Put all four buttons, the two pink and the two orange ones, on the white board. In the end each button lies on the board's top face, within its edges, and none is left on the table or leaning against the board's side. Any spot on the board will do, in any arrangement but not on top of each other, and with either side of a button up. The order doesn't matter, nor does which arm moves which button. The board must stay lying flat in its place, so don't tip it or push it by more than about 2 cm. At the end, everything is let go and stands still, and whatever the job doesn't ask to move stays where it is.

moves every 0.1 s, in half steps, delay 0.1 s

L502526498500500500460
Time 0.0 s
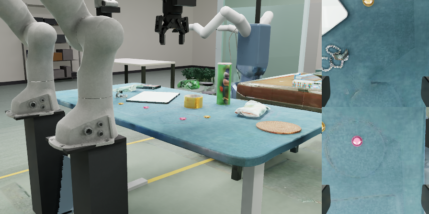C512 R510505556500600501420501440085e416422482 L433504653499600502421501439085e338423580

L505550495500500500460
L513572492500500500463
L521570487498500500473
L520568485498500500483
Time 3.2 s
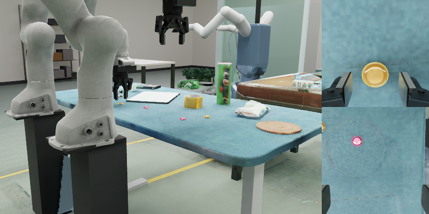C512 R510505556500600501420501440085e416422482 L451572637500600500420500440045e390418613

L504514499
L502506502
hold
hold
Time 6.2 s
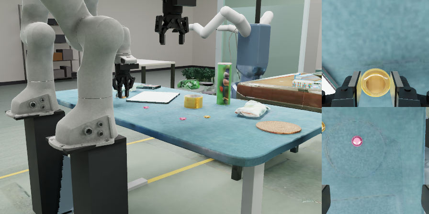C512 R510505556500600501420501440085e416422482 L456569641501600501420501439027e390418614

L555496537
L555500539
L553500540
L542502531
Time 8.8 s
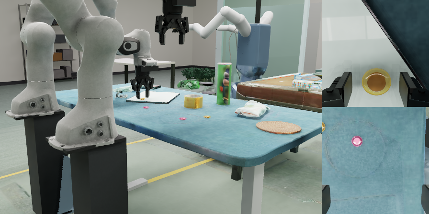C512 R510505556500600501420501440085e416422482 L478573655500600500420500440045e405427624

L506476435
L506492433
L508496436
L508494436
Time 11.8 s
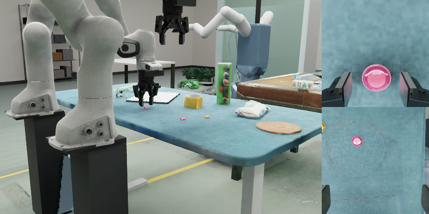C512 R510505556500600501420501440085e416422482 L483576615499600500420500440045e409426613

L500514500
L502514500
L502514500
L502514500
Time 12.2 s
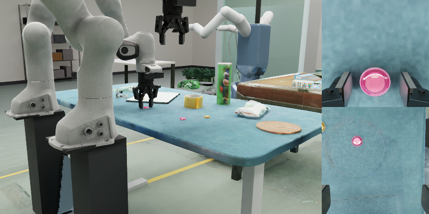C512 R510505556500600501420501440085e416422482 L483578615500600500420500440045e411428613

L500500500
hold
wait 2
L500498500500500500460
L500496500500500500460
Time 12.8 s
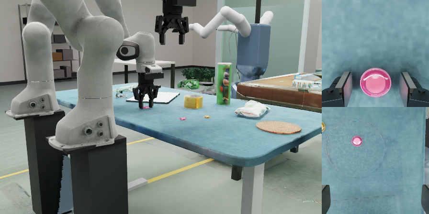C512 R510505556500600501420501440085e416422482 L483579615500600500420500440044e411428613

L500496500500500500460
L500500500500500500468
L500500500500500500473
L500500500500500500473
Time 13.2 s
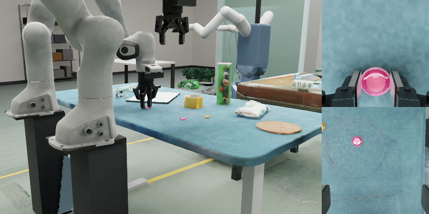C512 R510505556500600501420501440085e416422482 L483578615500600500420500440027e411427613

L500486500500500500473
L500472500
L503458522
L506456546
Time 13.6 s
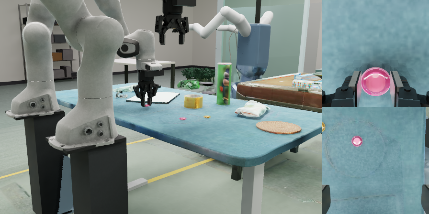C512 R510505556500600501420501440085e416422482 L484574615500600501420500440027e409426613

L509472567
L511486569
L512494563
L514496565
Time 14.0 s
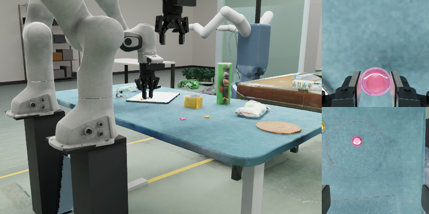C512 R510505556500600501420501440085e416422482 L485569629500600501420500439027e405424615

L515498567
L515500567
L515502567
L515502567
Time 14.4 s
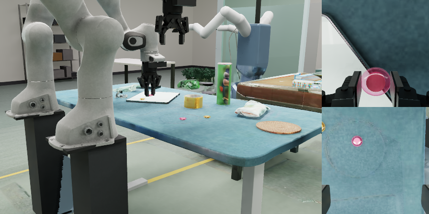C512 R510505556500600501420501440085e416422482 L488568643500600501420500439027e406426620

L511504555
L510508545
L509510535
L508510533
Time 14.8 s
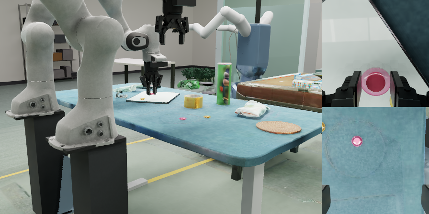C512 R510505556500600501420501440085e416422482 L490569654500600501420500440027e408429624

L506506517
L505508511
L503510510
L504514516
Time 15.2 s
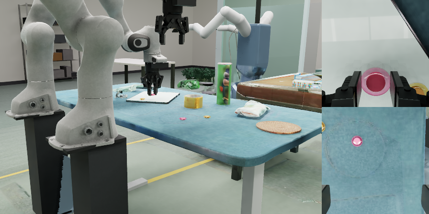C512 R510505556500600501420501440085e416422482 L491571658500600500420500440027e410430626

L504512514
L505512507
L502512504
L502516504
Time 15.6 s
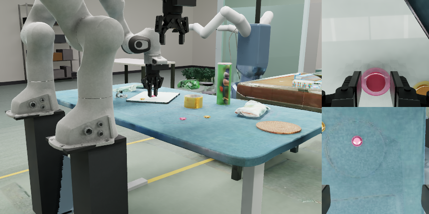C512 R510505556500600501420501440085e416422482 L491573660500600500420500439027e412432628

L502510504
L502504502500500500518
L500502502500500500518
L500502500500500500518
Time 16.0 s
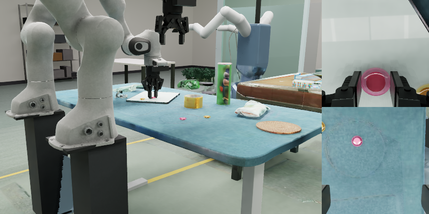C512 R510505556500600501420501440085e416422482 L491575661500600500420500439031e413433629

L500502500500500500511
hold
hold
hold
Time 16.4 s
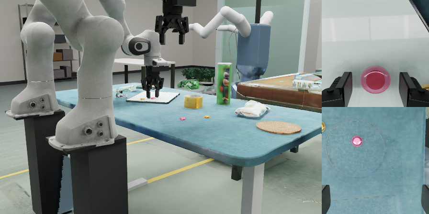C512 R510505556500600501420501440085e416422482 L491575661500600500420500439045e412433628

R502524500500500500460 L496474502
R502548502500500500460 L492448503
R508568503500500500463 L475430507500500502540
R513568506500500500472 L461434507498502502540
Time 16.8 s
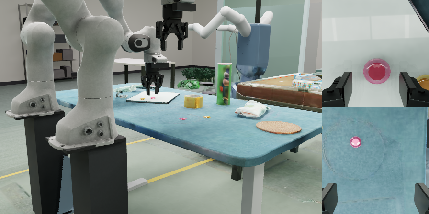C512 R510512556500600501420500440068e417422483 L490568662500600501421500439046e409430627

R515564506500500500482 L455444510498502500537
R508540503500500500492 L472466506498500500527
R510540503 L469468506500500500518
R513548504 L459468509500500500509
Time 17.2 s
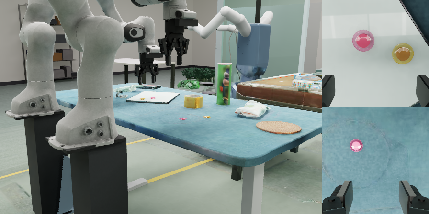C512 R511523557499600500420500440045e424418488 L483558664499600500420500440080e399423622

R517570506 L442454518
R513548504 L459466511
R513536504 L465474507
R515544504 L457474510
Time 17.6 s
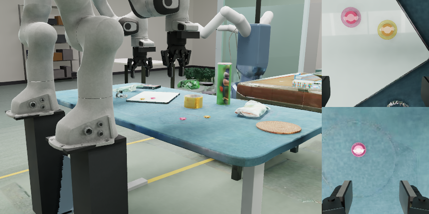C512 R514534558499600500420500440045e431416494 L474551666500600501420500440085e391419618

R517570506 L436456518
R513550504 L457466512
R513538504 L465476507
R515544504 L457476512
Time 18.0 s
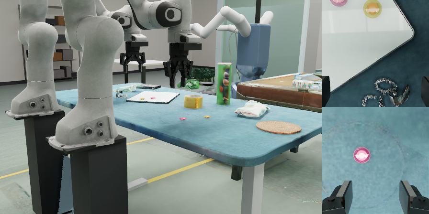C512 R516544559499600500420500440045e440414501 L465545669500600501420500440085e383416613

R519570506 L436460518
R513550504 L457468510
R513534506 L464474505
R511536507 L459472511
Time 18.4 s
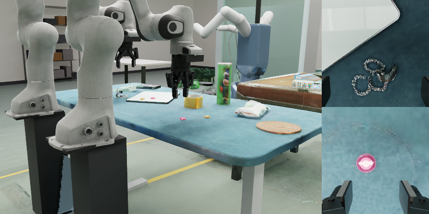C512 R518555560499600500420500440045e451414509 L456538672500600501420500440085e375415608

R513560506 L440456520
R511544505 L459466509
R511526505 L476474501
R506520503 L482474504
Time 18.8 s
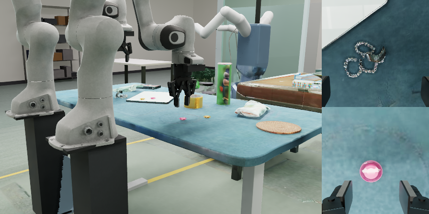C512 R520564560500600500420500440045e459416515 L447532675500600500420500439085e369414603

R506530501 L475462509
R506528503 L477466507
R506520503 L490488499
R504518501
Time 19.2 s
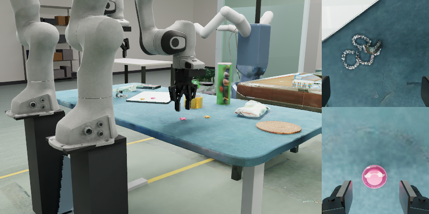C512 R521569561500600500420500440045e464417518 L444526676500600500420500439085e365414600

R504520501
R504516503
R502508502
R502508502
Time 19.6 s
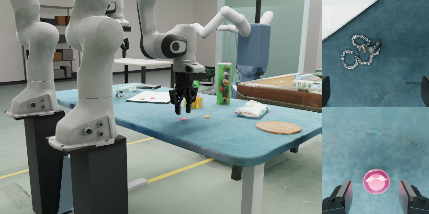C512 R522572561500600500420500440045e467419521 L443526676500600500420500440085e365414600

R502512502
R502518502
R502512502
hold
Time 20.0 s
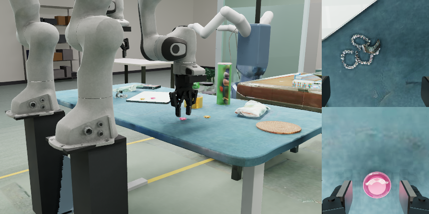C512 R522574561500600500420500440045e469420522 L443526676500600500420500440085e365414600

hold
hold
hold
hold
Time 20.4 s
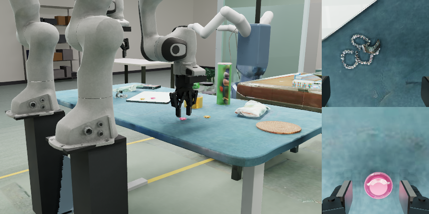C512 R522574561500600500420500440045e469420523 L443526676500600500420500440085e365414600

R498506500
R496510499
R494514499
R498514500
R500514502
R502514502
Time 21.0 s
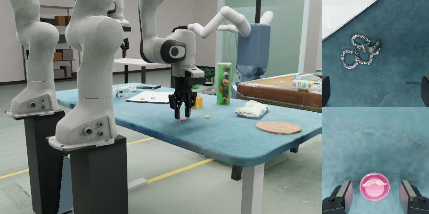C512 R521577561499600500420500440045e471421524 L443526676500600500420500440085e365414600

R502514502
R502514500
R502516500
R500500500
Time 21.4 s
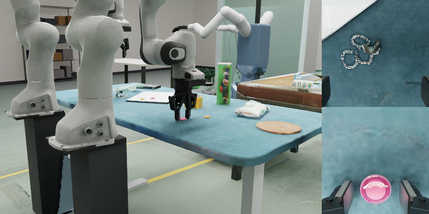C512 R521578561499600500420500440045e472421525 L443526676500600500420500440085e365414600

hold
R500498500
hold
R500498500500500500460
R500496498500500500460
R500496498500500500460
R498498498500500500467
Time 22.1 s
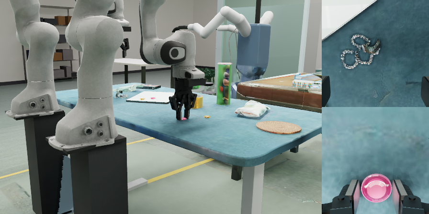C512 R521577561500600501420500440030e471421525 L443526676500600500420500440085e365414600

R500500500500500500473
R500500500500500500473
R500500500500500500473
R500486500
R500472500
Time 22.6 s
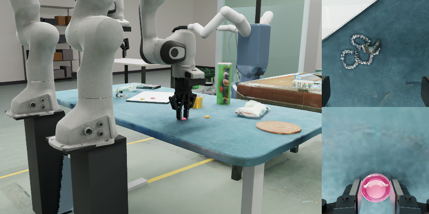C512 R521577561499600501420500440027e470421524 L443526676500600500420500440085e365414600

R493462525
R486466550
R488482548
R490490548
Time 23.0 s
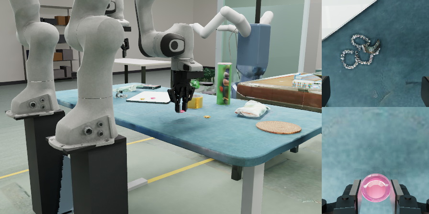C512 R519570568499600501420500440027e466419522 L443526676500600500420500440085e365414600

R492494549
R483494573
R486498552
R493498543
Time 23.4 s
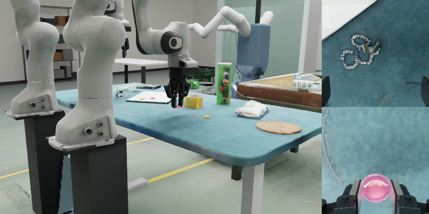C512 R517568579499600501420500440027e465419525 L443526676500600500420500440085e365414600

R492498551
R483496575
R488500552
R493500543
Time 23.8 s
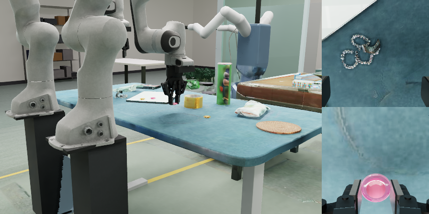C512 R514567591499600501420500440027e466421529 L443526676500600500420500440085e365414600

R492500551
R483500575
R488500552
R496502545
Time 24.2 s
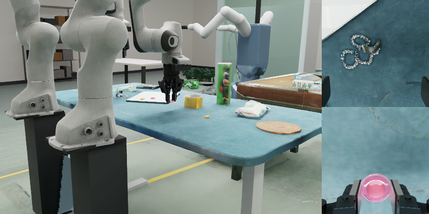C512 R511567603499600501420500440027e467423534 L443526676500600500420500440085e365414600

R493500553
R483502575
R488502550
R495502543
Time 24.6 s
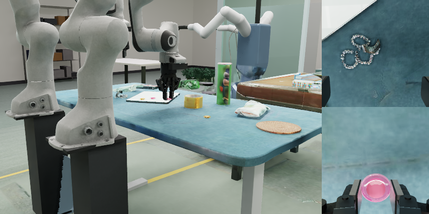C512 R508567614499600501420500440027e468425539 L443526676500600500420500440085e365414600

R493502553
R484502577
R488504552
R495504543
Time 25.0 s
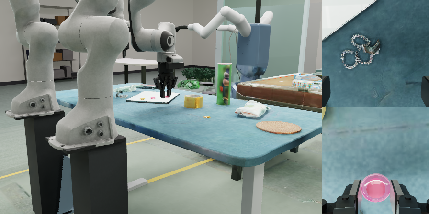C512 R506567626499600501420500440027e469429545 L443526676500600500420500440085e365414600

R494506551
R483508575
R490506548
R498506534
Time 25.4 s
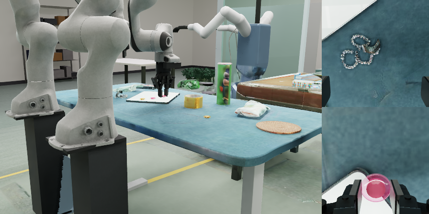C512 R503568637499600501420500440027e470433551 L443526676500600500420500440085e365414600

R500508532
R491510543
R491508527
R500508516
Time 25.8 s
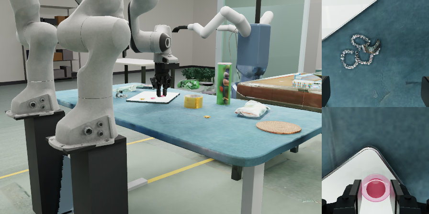C512 R502569645499600501420500440027e470437555 L443526676500600500420500440085e365414600

R502510516
R499514520
R496510517
R501504508
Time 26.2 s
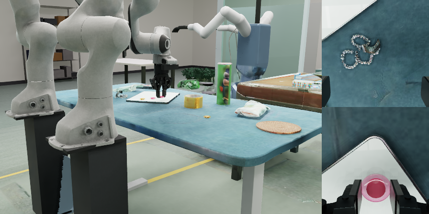C512 R501571648499600501420500440027e471439557 L443526676500600500420500440085e365414600

R503508506
R503514506
R501518506
R501512506
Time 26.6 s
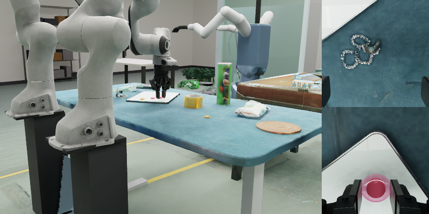C512 R501573649499600500420499440027e471440559 L443526676500600500420500440085e365414600

R502506504500500498518
R502504502500500498518
R502504502500500498518
R502504500500500498512
